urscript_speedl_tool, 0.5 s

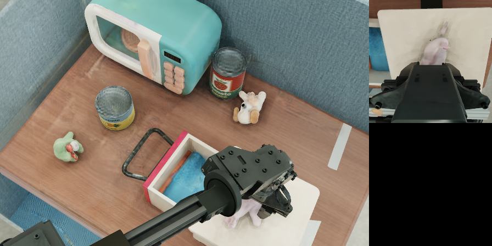R 95 644 186, 0 100 1, 86 0 -51, 34. Camera 765, 0 90 44, 100 0 0

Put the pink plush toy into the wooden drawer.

speedl(in_tool([-0.001, -0.001, -0.038, -0.01, 0.00, 0.00]), a=5)
rq_move(132)
